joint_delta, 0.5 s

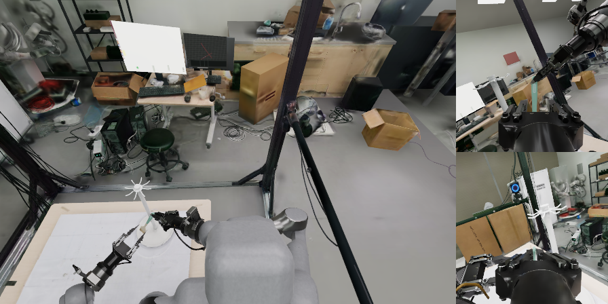R joints 7 74 -50 120 94 -15 44, 375 297 368, 43 87 -25, 83 -49 -27, 6. L joints 112 -63 -86 -122 -42 -13 56, 327 340 335, 83 -56 0, -51 -76 -41, 38. Camera -96 16 1249, 68 -5 -73, -5 -100 2

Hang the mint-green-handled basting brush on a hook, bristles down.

R516512474506469482518494 L500500500500500500500499
